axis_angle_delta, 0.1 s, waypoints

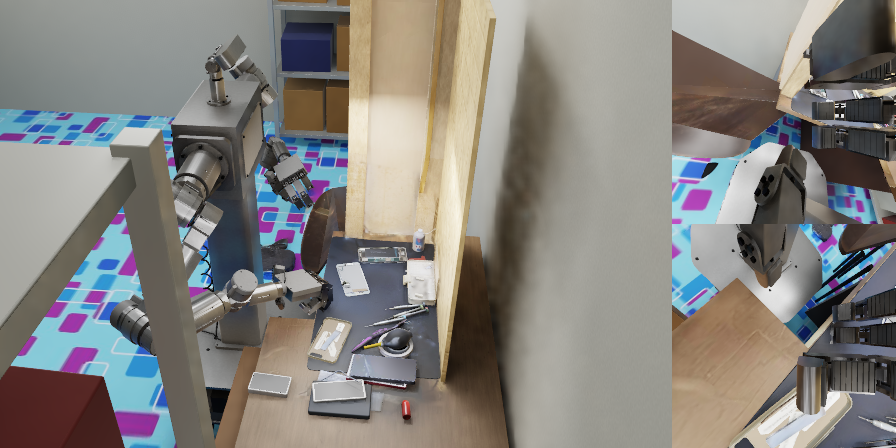R 241 -220 30, -19 13 -97, -96 -21 16, 84, tips -59 -47 147, -83 -140 146, -63 -167 144, -6 -90 64. L 181 204 111, 22 -2 -98, 71 -68 17, 21, tips -57 92 118, -57 116 114, -34 142 123, -11 105 31. Camera 494 -1623 1291, -8 82 -56, 99 10 0

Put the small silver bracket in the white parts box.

right position: 0.0 -0.2 0.0; rotation: -0.05 -0.04 1.00 1.0; gripper: 8.4; thumb: 0.0 0.0 0.0; index: 0.0 0.0 0.0; middle: -0.1 -0.1 0.0; ring: 0.0 0.0 0.0
left position: 0.1 0.0 0.0; rotation: -0.12 -0.99 -0.03 0.5; gripper: 2.2; thumb: 0.0 0.1 -0.1; index: 0.0 -0.1 -0.1; middle: 0.0 -0.1 0.0; ring: 0.0 0.0 -0.1
